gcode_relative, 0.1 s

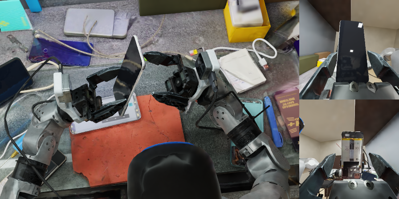R 287 3 235, -2 76 65, 99 11 -10, 82. L 281 64 214, 11 -87 47, -99 -5 14, 70. Camera -68 46 882, 42 -5 -90, -11 -99 0

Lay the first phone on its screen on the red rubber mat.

T2 G91 G1 X0.0 Y0.4 Z0.1 A0.0 B0.0 C0.0 S29.5
